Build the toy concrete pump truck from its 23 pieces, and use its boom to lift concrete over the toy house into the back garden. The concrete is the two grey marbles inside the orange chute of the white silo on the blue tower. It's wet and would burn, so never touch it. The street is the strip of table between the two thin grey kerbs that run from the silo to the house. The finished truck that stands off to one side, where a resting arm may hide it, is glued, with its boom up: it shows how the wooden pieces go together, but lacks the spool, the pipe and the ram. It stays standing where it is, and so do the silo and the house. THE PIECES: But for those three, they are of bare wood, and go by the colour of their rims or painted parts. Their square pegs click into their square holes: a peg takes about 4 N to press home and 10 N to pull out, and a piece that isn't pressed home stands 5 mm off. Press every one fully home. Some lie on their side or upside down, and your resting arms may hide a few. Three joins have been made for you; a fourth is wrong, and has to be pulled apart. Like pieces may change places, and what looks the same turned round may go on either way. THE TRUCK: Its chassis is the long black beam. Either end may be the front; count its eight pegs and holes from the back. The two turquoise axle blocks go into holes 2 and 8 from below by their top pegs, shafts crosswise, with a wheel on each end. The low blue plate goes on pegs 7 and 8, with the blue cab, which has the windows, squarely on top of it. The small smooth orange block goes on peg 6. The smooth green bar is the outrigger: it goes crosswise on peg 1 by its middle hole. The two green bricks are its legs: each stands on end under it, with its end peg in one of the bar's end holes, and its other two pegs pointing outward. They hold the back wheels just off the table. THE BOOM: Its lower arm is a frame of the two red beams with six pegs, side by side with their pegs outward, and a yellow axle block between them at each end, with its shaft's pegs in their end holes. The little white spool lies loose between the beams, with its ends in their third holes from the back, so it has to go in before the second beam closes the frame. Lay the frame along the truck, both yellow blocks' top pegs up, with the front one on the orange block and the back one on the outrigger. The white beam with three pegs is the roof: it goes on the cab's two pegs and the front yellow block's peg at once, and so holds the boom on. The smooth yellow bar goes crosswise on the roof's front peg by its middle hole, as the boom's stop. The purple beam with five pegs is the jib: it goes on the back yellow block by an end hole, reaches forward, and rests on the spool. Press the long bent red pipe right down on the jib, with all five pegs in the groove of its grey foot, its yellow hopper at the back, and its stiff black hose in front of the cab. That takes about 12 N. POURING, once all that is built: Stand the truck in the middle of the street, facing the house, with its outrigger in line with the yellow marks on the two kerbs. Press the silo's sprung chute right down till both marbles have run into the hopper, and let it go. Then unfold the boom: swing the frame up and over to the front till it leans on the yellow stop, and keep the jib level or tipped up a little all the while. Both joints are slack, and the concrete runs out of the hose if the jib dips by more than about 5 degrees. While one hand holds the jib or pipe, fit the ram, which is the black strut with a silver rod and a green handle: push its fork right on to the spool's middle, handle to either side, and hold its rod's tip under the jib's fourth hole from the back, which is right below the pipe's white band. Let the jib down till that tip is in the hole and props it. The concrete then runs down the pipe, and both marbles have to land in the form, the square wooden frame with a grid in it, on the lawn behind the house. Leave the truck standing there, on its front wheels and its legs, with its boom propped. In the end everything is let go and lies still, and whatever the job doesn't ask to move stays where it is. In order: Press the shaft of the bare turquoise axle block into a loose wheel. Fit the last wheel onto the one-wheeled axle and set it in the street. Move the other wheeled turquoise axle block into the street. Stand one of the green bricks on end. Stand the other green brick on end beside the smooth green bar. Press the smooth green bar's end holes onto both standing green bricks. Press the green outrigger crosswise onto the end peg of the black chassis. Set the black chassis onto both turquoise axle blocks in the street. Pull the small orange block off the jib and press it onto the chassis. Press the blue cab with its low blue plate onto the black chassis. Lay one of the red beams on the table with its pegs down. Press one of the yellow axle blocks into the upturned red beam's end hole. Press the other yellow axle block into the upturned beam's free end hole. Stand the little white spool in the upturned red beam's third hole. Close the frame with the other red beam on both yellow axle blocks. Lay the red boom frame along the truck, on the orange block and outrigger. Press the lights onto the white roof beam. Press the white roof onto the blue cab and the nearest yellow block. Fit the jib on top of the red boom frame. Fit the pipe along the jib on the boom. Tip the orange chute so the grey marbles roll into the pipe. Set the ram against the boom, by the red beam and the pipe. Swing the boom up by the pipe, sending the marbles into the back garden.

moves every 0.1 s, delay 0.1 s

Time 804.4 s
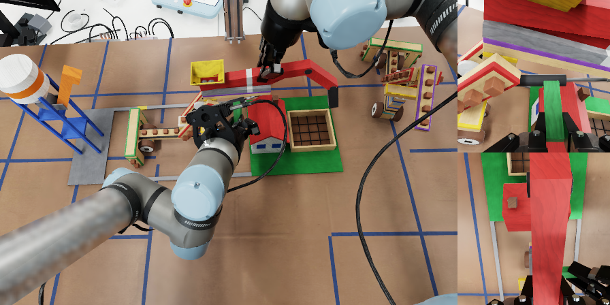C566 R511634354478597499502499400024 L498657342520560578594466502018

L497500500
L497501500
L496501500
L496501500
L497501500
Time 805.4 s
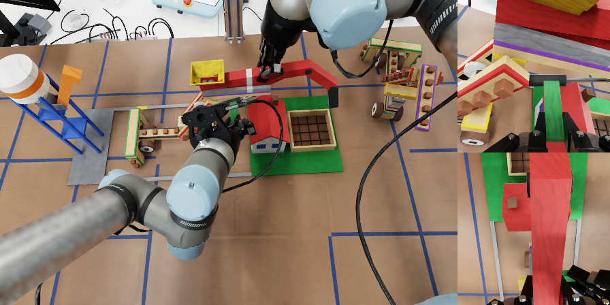C566 R511634354478597499502499400024 L496658342520560578594466502018

L497501500
L497501500
L497501500
L496502500
L497501500
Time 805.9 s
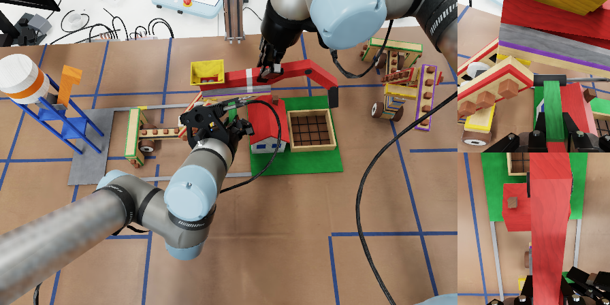C566 R511634354478597499502499400024 L495658342520560578594466502018

L497501500
L497501500
L497501500
L496502500
L497502500
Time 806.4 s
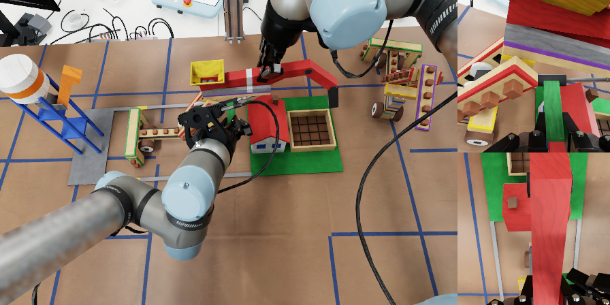C566 R511634354478597499502499400024 L494658342520560578594466502018

L497502500
L497501500
L497501500
L496501500
L497501500
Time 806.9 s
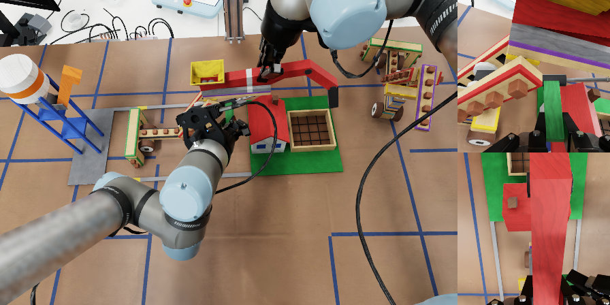C566 R511634354478597499502499400024 L493659342520560578594466502018

L497501500
L497501500
L497501500
L498501500
hold
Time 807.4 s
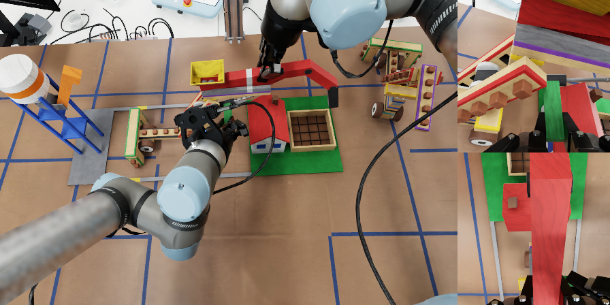C566 R511634354478597499502499400024 L492659342520560578594466502018

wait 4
R501500500
R501501500 L500500500501500499490
R501502500500500501490 L500499500501500498490
R502503500500500502490 L500499500501500497490
R502504500500500503490 L499499500500500496490
R503504500500500504490 L499498500500500496490
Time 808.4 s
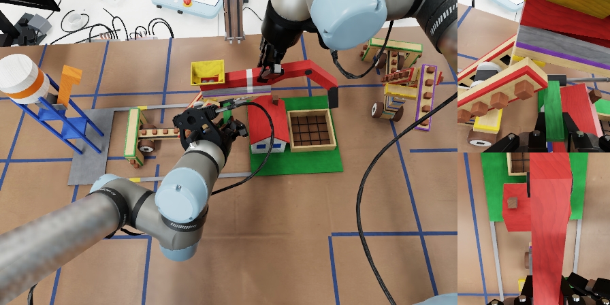C566 R511634354477597499502499400024 L492659342521559578593464501018

R503504500500500504490 L499498500500500496490
R503504500500500504490 L499497499500500496490
R503504500500500504490 L499496500500500496490
R503504500500500504490 L499496500500500495490
R503504500500500504490 L499496500500500495490
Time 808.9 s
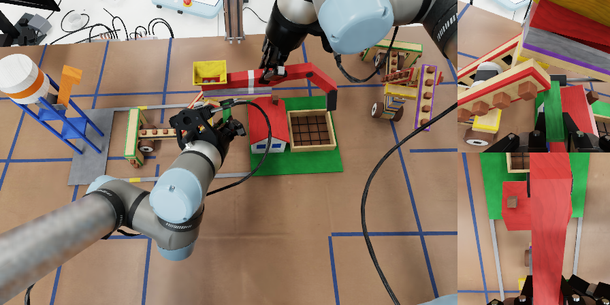C566 R512636354473596499502500400024 L492658342524558578592461501018

R502504500500500505490 L499496500500500495490
R502505500500500505490 L500497499500500497490
R503505500500500505490 L500498499
R503506500500500506490 L501499500
R503506500500500506490 L501500500500500501490
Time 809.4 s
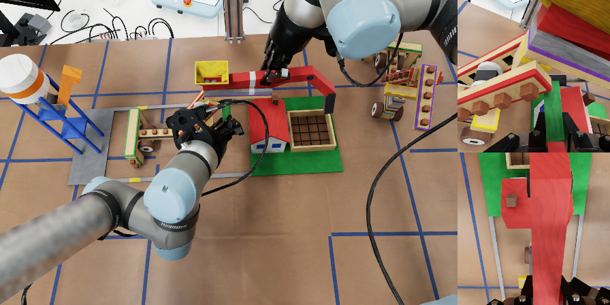C566 R513637354469595499502500400024 L492658342526557578590457501018

R503507500499500506490 L501501500500500502490
R503507500499500507490 L501501500500500503490
R504507500499500507490 L502502500500500504490
R504507500500500507490 L502502500500500504490
R503506500500500505490 L502502501500500504490
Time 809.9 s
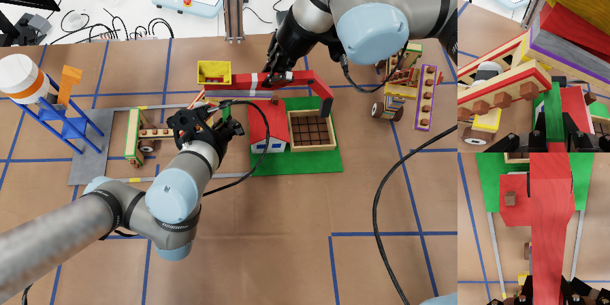C566 R514639354462593499502499400024 L492658341525557578591459502018

R502505500500500505490 L502502501500500504490
R502505500500500504490 L501502501500500503490
R502505500500500504490 L501502500
R501504500500500504490 L501502500500500503490
R501504500500500504490 L501502500
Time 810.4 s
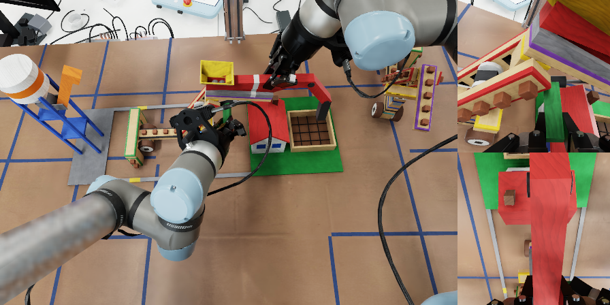C566 R515641354458591499502499400024 L492658342523558578592462502018

R501504500500500504490 L501502500
R501503500500500503490 L501502500500500502490
R501503500500500503490 L501502500
R501503500 L501502500500500502490
R501503500500500503490
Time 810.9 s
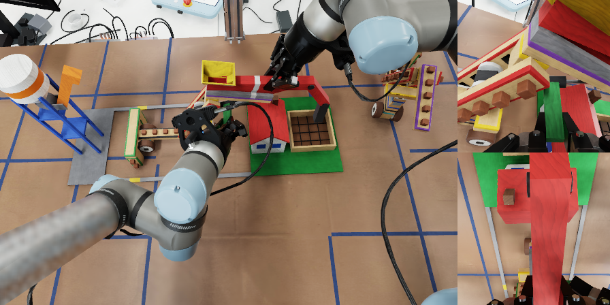C566 R515642355455589499502500400024 L492659342521558578593464502018

R501503499500500503490 L501501500500500502490
R501503499500500503490 L500501500
R501503499500500503490 L500501500499500502490
R501503499499500503490 L500501500
R500503500499500503490 L501501500500500502490
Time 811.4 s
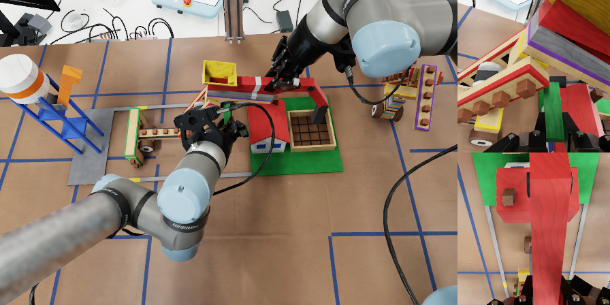C566 R515643355452588499502500400024 L492659342520559578594466502018

R500502499499500503490
R500503500
R500503500
R500502500
hold
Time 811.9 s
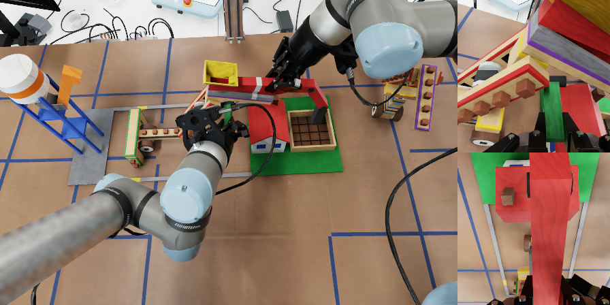C566 R516644354450587498502499400024 L492660342519559578595468502018

hold
hold
hold
hold
hold
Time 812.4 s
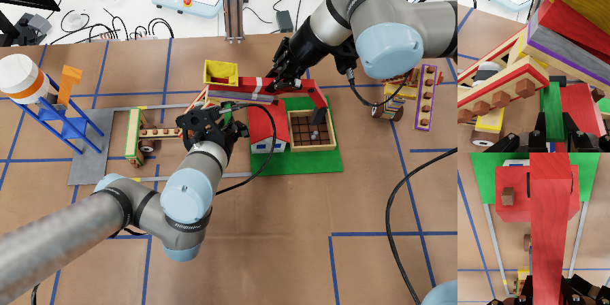C566 R516644355450586498502499400024 L493660342519559578595468502018

hold
hold
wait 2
R499500499500500500526
R499500499500500500526
R499500499500500500526
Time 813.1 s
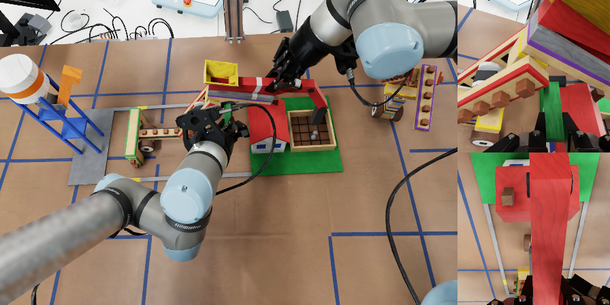C566 R516644355449586498502499400024 L493660342519559578595467502018

R499500499500500500526
R500500499500500500521
R500500500500500500505
hold
hold
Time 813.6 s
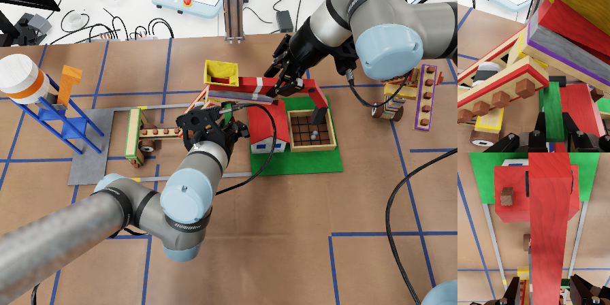C566 R515644354449586498502499400050 L493660342519559578594467501018

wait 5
R502496500
R503494500
R506489500 L499500500499500501516
R509484501 L500500500500500501516
R512481501 L500500500500500501516
R510484501 L500500501500500500516
R511484501 L501500501500500500513
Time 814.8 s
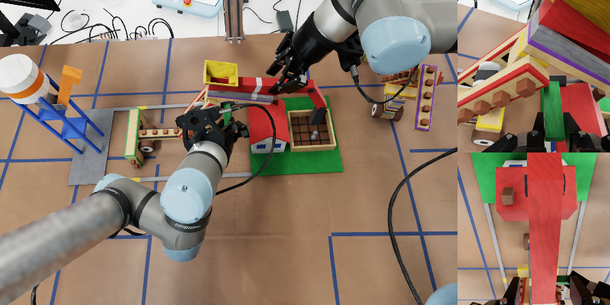C566 R517641354449586498502499400050 L492660341519560578595468502028

R511483501
R512481501
R511483501
R512482501 L500499497
R512481501 L499498495
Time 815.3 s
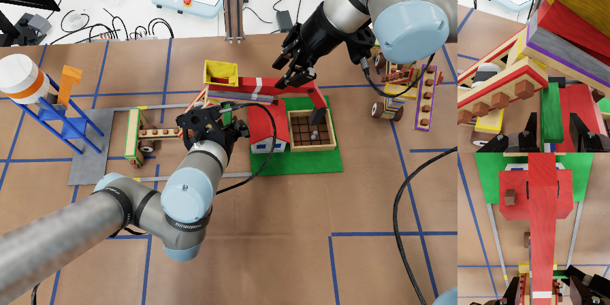C566 R520636354449586498502499400050 L493659342519559578595468502034

R513480501 L498496493
R510484501 L498496493
R508487501 L497493491
R506490501 L497492489
R505492501 L496490487
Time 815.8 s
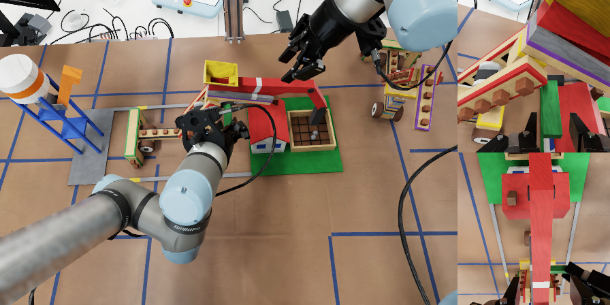C566 R523631355449586498502499400050 L492658340519560578595468502034

R505494500 L496490486
R504495500 L496490486
R504496500 L497492489
R503497500 L497493490
R502498501 L497493491
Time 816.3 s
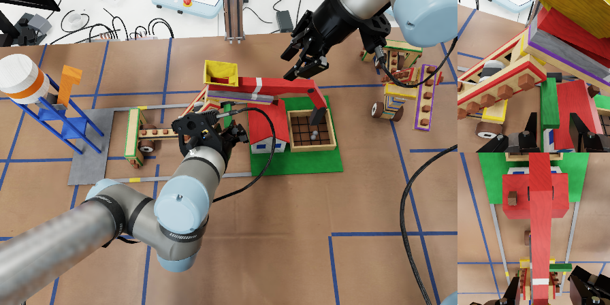C566 R524630355449586498502499400050 L491656337519560578595468502034

R502498501 L497494491
L497494491
L497494491
L498495492
L498495493
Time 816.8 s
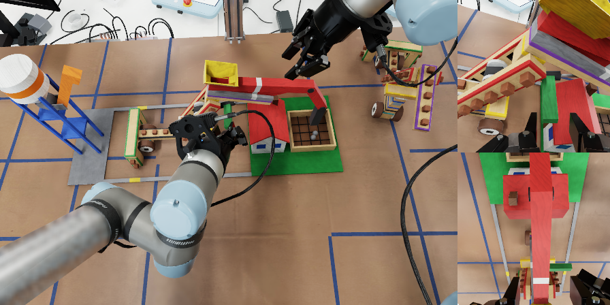C566 R524629355449586498502499400050 L491654334519560578595468502034

L498495493
L498496494
L498496494
L498497495
L498497495
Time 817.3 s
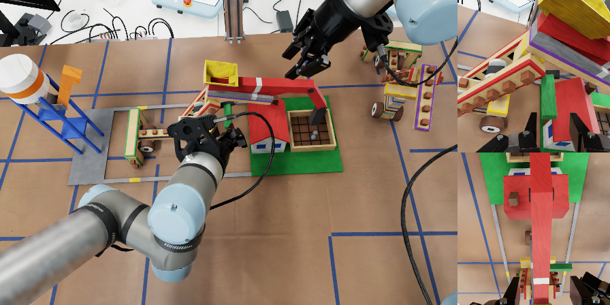C566 R524629355449586498502499400050 L491653333519560578595468502034

L498497495
L498497495
L498497496
L498497496
L498497496
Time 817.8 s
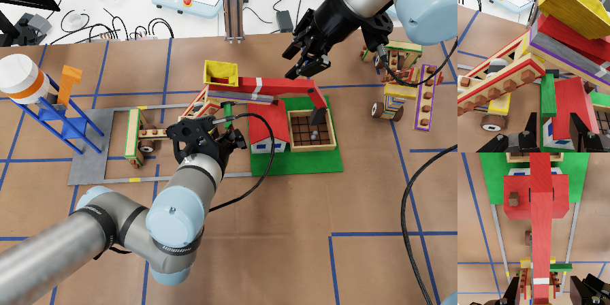C566 R524629355449586498502499400050 L490652332519560578595468502034

L498497496
L498498496
L498498495
L498498496
L498498497
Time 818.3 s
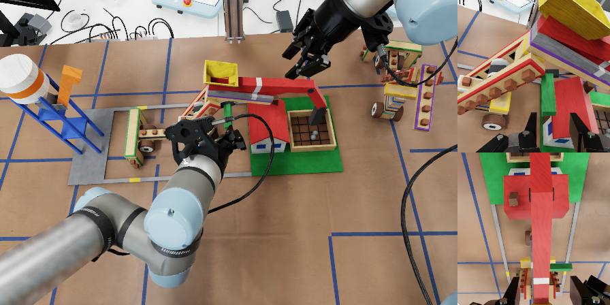C566 R524629355449586498502499400050 L490651331519560578595468502034

L499499498
L499499498
L499500498
hold
hold
hold
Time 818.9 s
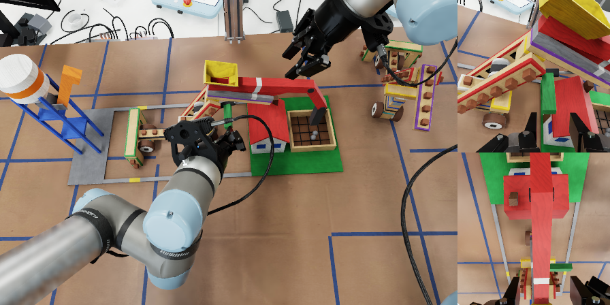C566 R524629355449586498502499400050 L490651330519560578595468502034

hold
hold
hold
hold
hold
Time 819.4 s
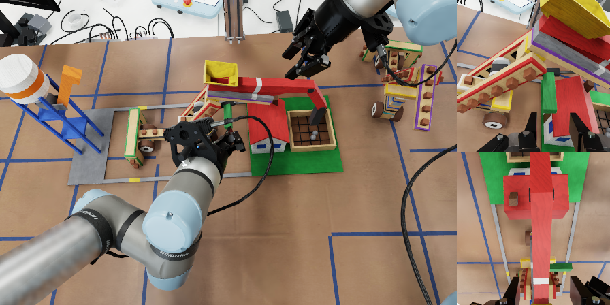C566 R524629355449586498502499400050 L490651330519560578595468502034

hold
hold
hold
hold
hold
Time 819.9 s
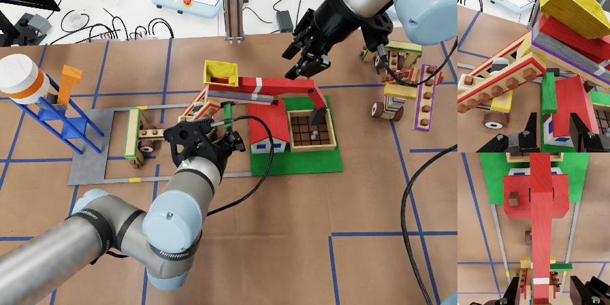C566 R524629355449586498502499400050 L490651330519560578595468502034

hold
hold
hold
hold
hold
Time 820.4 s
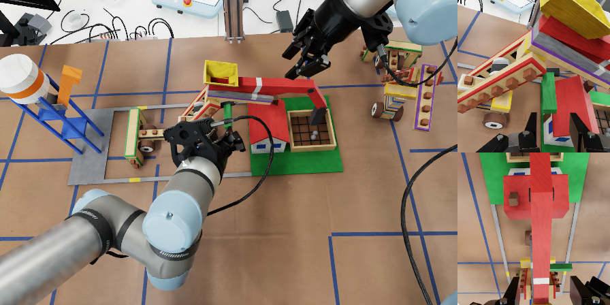C566 R524629355449586498502499400050 L490651330519560578595468502034

done
